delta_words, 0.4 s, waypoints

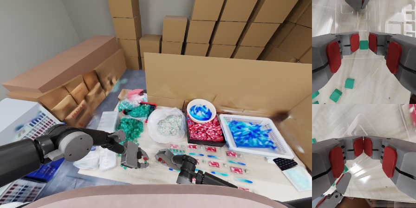R 25 925 265, -34 90 27, 70 44 -56, 11. L -65 911 237, 48 88 1, 4 -2 -100, 22. Base. Camera 942, 0 73 68, 100 -1 0

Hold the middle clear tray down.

R right 1 down 2 near 2 tipaway 0 close 1 L left 5 down 2 away 1 open 1 B500500500
